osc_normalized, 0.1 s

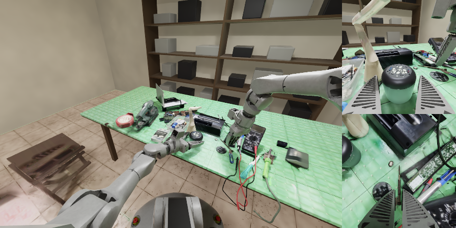R 374 -322 39, 22 8 -97, 31 -95 -1, 17. L 426 -126 41, 62 -74 -27, -76 -65 0, 105. Base. Camera -234 27 609, 86 -1 -51, -2 -100 -1

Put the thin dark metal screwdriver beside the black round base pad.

[-0.006, 0.004, -0.044, 0.000, 0.000, 0.000, 0.72, -0.045, 0.050, 0.007, 0.005, 0.005, 0.001, -0.77, 0.000, 0.000, 0.000]
